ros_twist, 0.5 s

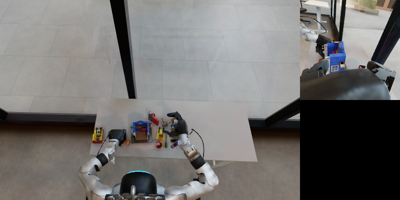R 358 -130 206, 32 91 -27, 94 -29 16, 77, tips -24 39 131, -28 126 125, -51 43 53. L 314 116 11, -6 -33 -94, 97 -25 3, 5, tips 18 77 122, 13 83 121, 47 33 51. Camera 31 -30 1110, 45 -1 -89, 0 -100 2

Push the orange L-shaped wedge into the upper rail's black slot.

right_twist: {linear: {x: 0.000, y: 0.000, z: 0.000}, angular: {x: 0.00, y: 0.00, z: 0.00}}
right_gripper: {position: 0.083}
right_thumb: {thumb_x: 0.000, thumb_y: 0.000, thumb_z: 0.000}
right_index: {index_x: 0.000, index_y: 0.000, index_z: 0.000}
right_middle: {middle_x: 0.000, middle_y: 0.000, middle_z: 0.000}
left_twist: {linear: {x: -0.001, y: -0.001, z: 0.034}, angular: {x: 0.00, y: 0.00, z: 0.00}}
left_gripper: {position: 0.000}
left_thumb: {thumb_x: 0.000, thumb_y: 0.000, thumb_z: 0.000}
left_index: {index_x: 0.000, index_y: 0.000, index_z: 0.000}
left_middle: {middle_x: 0.000, middle_y: 0.000, middle_z: 0.000}
